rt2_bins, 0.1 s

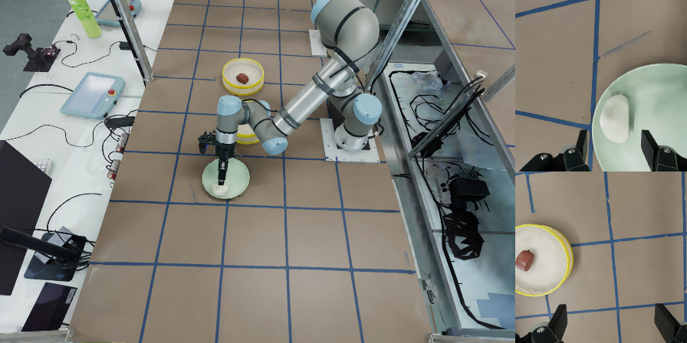R 496 -223 339, 0 0 -100, -9 -100 0, 89. L 578 644 91, 13 42 -90, 4 -91 -42, 59. Camera 469 1130 1012, -3 -49 -87, -100 -2 5

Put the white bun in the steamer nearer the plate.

0 128 128 128 128 128 128 0 129 132 119 124 129 128 90
